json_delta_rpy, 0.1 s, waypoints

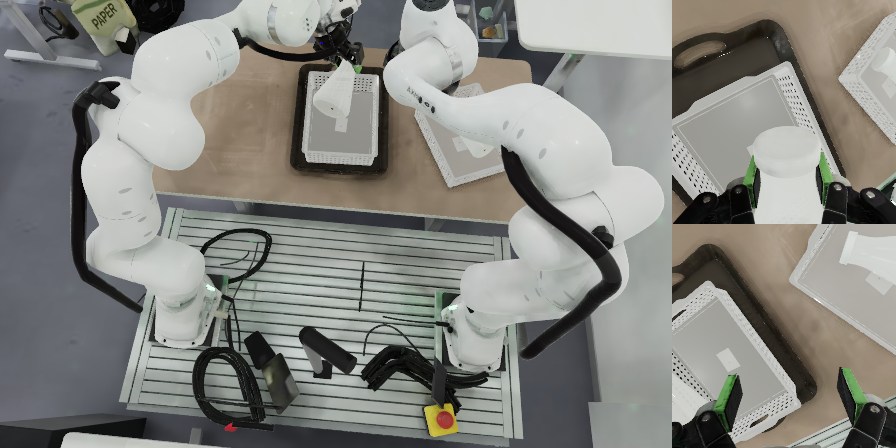R 509 -153 237, 23 -6 -97, -49 -87 -6, 81. L 592 4 192, 5 -41 -91, -37 -86 36, 47. Camera -240 -9 1137, 37 1 -93, 8 -100 2

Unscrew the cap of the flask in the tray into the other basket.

{"right": {"position": {"x": 11.6, "y": 21.7, "z": 10.1}, "rotation": {"roll": 1.3, "pitch": 2.0, "yaw": -10.7}, "grip": 1.00}, "left": {"position": {"x": -3.6, "y": -2.0, "z": 10.4}, "rotation": {"roll": -7.5, "pitch": -8.6, "yaw": -7.6}, "grip": 0.08}}
